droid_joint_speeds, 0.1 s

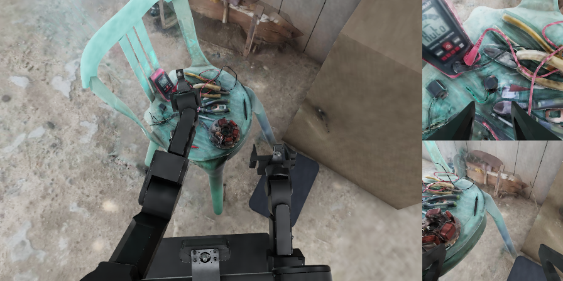R joints 3 4 -2 -114 -5 0 42, 436 -231 120, 93 -1 -36, -1 -100 -1, 100. L joints 49 13 -15 45 3 29 -62, 658 49 79, 54 6 -84, 16 -99 3, 38. Camera 63 -8 1180, 36 -2 -93, -5 -100 1

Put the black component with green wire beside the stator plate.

[0.00, 0.00, 0.00, 0.00, 0.00, 0.00, 0.00, 0.01, 0.06, 0.01, 0.06, -0.23, 0.15, 0.02, 0.25, 0.62]
